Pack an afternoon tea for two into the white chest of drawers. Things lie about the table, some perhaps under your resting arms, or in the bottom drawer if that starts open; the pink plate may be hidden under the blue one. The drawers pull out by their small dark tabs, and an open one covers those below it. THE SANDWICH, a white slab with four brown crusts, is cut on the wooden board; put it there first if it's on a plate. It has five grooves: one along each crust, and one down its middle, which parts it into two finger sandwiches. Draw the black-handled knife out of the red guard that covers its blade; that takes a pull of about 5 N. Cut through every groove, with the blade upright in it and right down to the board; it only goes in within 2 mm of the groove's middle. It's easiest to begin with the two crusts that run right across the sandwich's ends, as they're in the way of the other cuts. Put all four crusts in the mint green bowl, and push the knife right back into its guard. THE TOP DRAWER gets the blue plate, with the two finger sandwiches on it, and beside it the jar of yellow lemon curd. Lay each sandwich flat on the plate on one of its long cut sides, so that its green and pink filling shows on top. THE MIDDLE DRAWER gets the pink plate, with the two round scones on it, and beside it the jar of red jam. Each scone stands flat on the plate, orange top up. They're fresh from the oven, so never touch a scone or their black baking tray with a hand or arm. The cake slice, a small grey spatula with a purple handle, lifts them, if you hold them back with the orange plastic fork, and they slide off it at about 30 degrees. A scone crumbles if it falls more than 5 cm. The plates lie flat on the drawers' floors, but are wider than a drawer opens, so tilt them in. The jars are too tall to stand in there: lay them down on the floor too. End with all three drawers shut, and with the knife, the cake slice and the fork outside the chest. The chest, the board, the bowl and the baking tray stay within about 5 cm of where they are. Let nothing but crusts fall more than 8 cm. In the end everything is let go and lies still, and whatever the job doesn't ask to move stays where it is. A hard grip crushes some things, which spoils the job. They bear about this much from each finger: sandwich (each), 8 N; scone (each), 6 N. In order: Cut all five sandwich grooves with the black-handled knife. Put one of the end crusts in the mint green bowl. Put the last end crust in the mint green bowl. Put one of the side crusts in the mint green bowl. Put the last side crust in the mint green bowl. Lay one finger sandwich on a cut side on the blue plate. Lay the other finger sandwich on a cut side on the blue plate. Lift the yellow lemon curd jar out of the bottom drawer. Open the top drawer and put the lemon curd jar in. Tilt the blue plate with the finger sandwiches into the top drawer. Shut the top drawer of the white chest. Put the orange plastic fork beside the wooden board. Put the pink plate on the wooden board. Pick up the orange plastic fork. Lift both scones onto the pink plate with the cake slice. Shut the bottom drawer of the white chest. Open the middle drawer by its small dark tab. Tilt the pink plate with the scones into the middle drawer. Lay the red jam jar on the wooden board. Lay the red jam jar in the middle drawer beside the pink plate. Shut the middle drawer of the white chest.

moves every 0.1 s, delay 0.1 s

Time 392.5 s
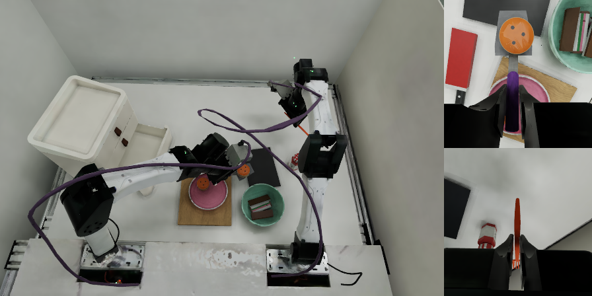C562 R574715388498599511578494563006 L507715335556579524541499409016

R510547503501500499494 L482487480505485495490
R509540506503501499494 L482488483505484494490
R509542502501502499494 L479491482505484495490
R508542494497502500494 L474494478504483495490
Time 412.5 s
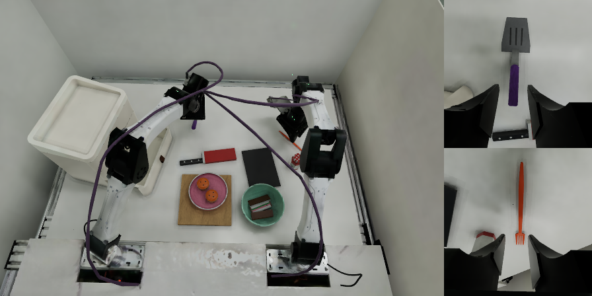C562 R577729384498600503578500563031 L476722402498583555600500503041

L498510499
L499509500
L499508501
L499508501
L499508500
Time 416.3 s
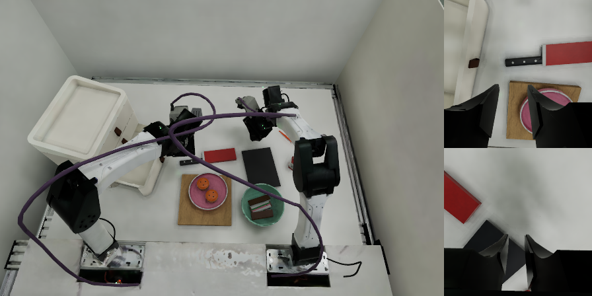C562 R534727385457586528563506577021 L469709357496584554600499508041

R450508517512496514500 L479503453500493504500
R453509514510496513500 L481501458500494504500
R449506514511495514495 L480500458500494504500
R447508512511494515495 L479500457500493504500
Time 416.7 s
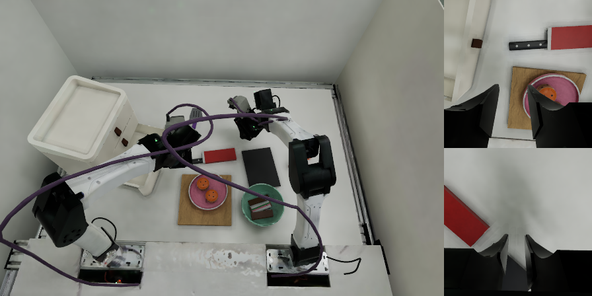C562 R524729388450580535561504579021 L468708347496584554600499510041

R443510509511494516500 L476504449499493505500
R452508507509494514500 L478504459499493505500
R451505504510494515500 L477503461500493505500
R450502502511493516500 L476503461501492505500
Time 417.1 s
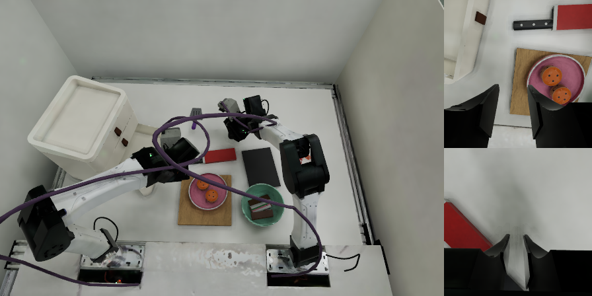C562 R512732389442572538557503582017 L466707335495584554599498512041

R444501499512492518500 L475505453501493506500
R452500500509493515500 L477503462501493506500
R450498496509492516494 L477507466501494506500
R451496492509491517494 L477514467501495506500
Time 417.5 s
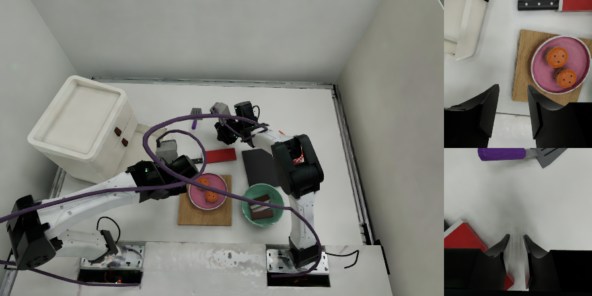C562 R502733387434564540554503584017 L465707325495584554599497513041

R448497487510490518500 L477519461501497507500
R455498488508491515500 L480514469501498506500
R454496485508491516500 L481508484502496505500
R455492483508491517500 L481505495502495505500
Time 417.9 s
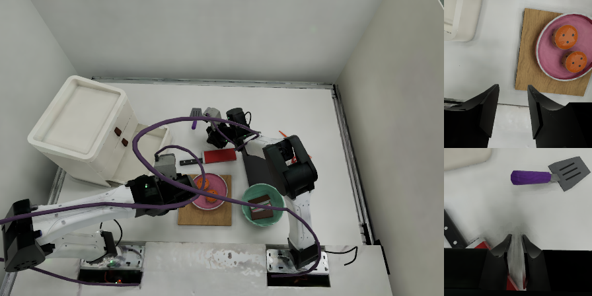C562 R489734384425554538548503588011 L464710314496584554599497512041

R452491478509490518500 L481505498502495506500
R459492481507490515500 L480506498502496507500
R458491479507490516500 L481504498502497507500
R459490478508490517500 L485502499502498505500
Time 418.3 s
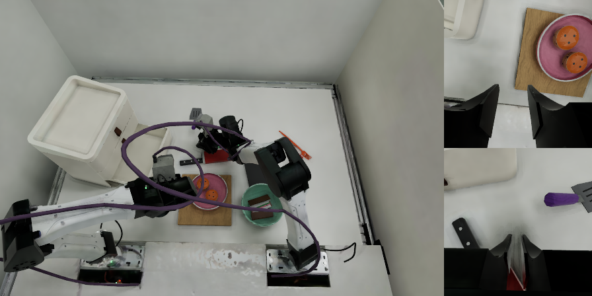C562 R479734378417544536541504591011 L463710314494584554599498515041

R456490473508489518500 L492498500502499502500
R463492476507490514500 L496497501
R461491475506490514500 L497499500
R460489477507491515500 L497500500
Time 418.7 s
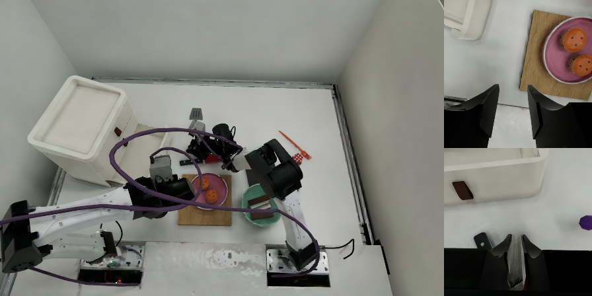C562 R469734372411533531534504594011 L461710314492583555599499516041

R457491476507491515500 L497500500
R451499479504492512495 L497500500
R448501485502493509495 L497500500
R459494496503496507500 L497500500
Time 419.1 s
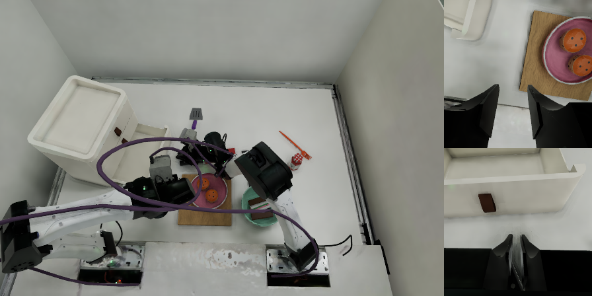C562 R460735366407527526528505596009 L461710314492583555599499516041

R465491504503498506500 L498500499
R471495506502500503500 L498500499
R463499510
R456504509
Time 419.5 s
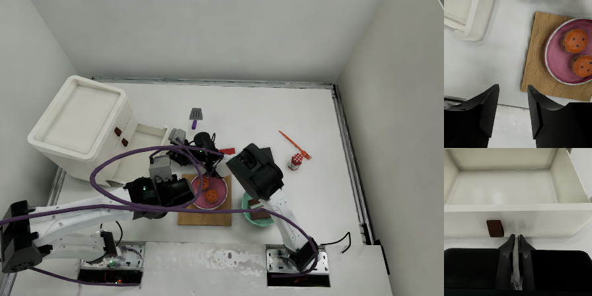C562 R448734366405522522524504597003 L460710314491583556599500516041

R450506507
R448506506499500500500
R462505503
R463504503
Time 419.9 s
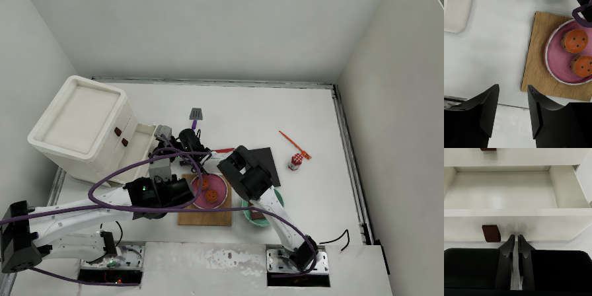C562 R435735370405522522524503597003 L460710314491583556599500516041

R462505503
R466503504
R468502502
R472502500
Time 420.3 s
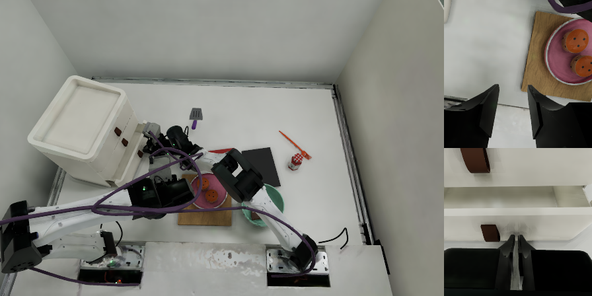C562 R425736372405523522524504597003 L460710314491583556599500516041

R471496502502500503500
R472493502503499505500
R476491500504499505500
R482487499503499506500
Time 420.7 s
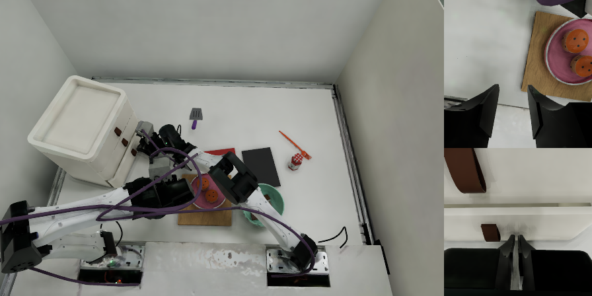C562 R419735374405523522524504597003 L460710314491583556599500516041

R486485498503499505500
R489483497503500505500
R489481498504500506500
R489478498504500506500
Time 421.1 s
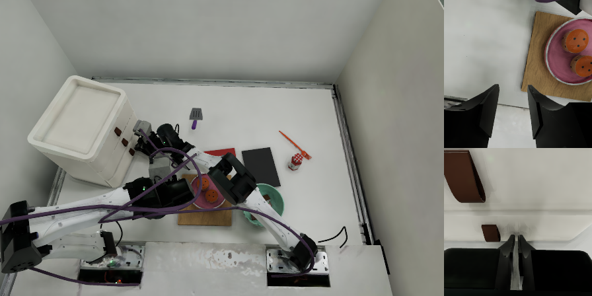C562 R418735374405522522523504597003 L460710314491583556599500516041

R489475498504499507500
R489474498505499507500
R489474498504499507500
R489474498505499507500
R489475498504499507500
R489475498504499507500
R489474498505499507500
R489475498505499506500
R490478498504499506500
R493482499504500505500
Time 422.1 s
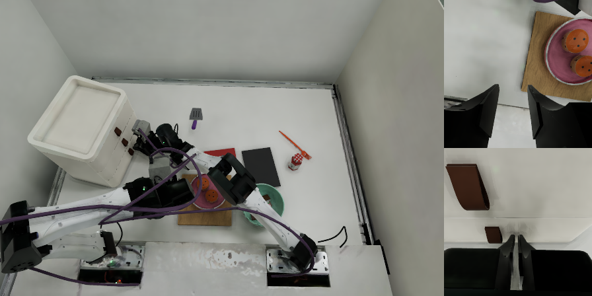C562 R416733374405520522523503597003 L460710314491583556599500516041

R495485500503500504500
R495486500503500504500
R496487500503500503500
R496489500502500503500
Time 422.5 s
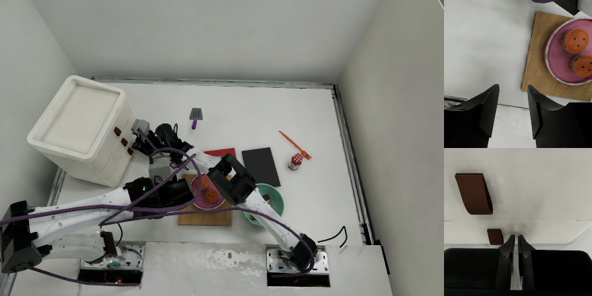C562 R416732374404518522523502597003 L460710314491583556599500516041

R497491499
R498493499
R499495499
R500497499
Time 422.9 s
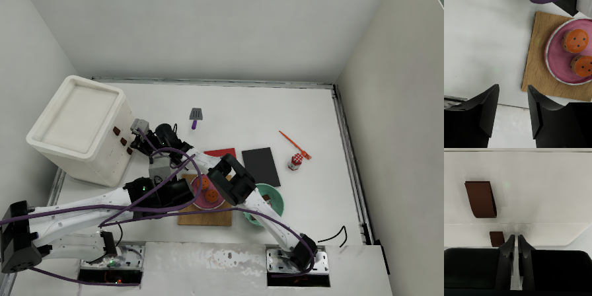C562 R415730374404516523523501597003 L460710314491583556599500516041

hold
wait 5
R510487499502499501500
R520475498504499503500
R525471498504500504500
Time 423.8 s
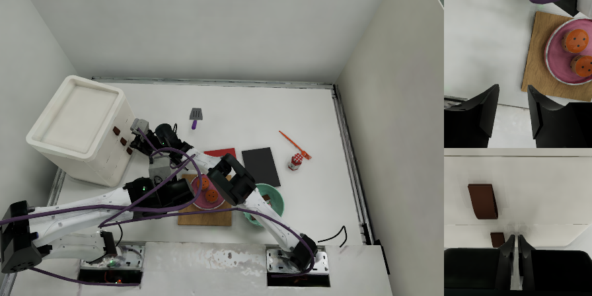C562 R415728374404515523523501597003 L460710314491583556599500516041

R531479495502500501513
R533498495499501497513
R531522496495501493510
R526531495494502491520
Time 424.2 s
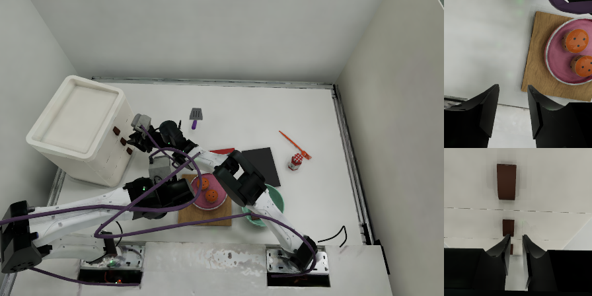C562 R420710369403506523522496597015 L460710314491583556599500516041

R522533495493502490519
R521532494493502490514
R520527497494502491500
R518526497494502491500
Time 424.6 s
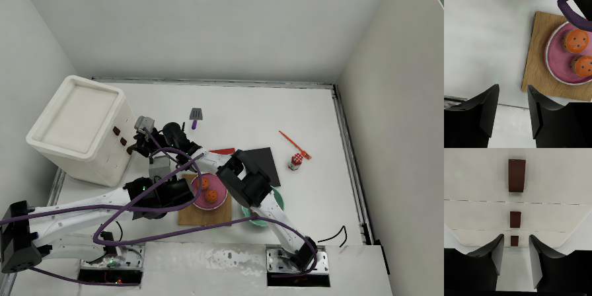C562 R423710366403508522522497597034 L460710314491583556599500516041

R516531498494502491500
R511535499493502490507
R508538499493501490507
R505539500493501490505
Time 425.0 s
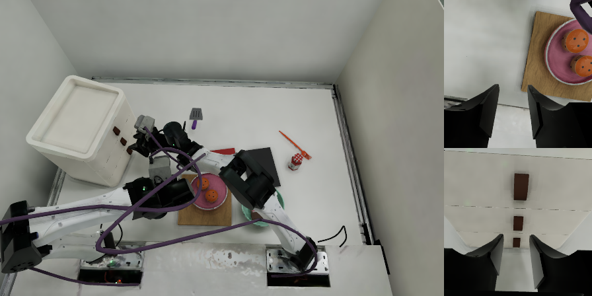C562 R424706364403507522522497598038 L460710314491583556599500516041

R505537502493502490500
R507537504493502490500
R508536506494503490500
R509536508494503491500
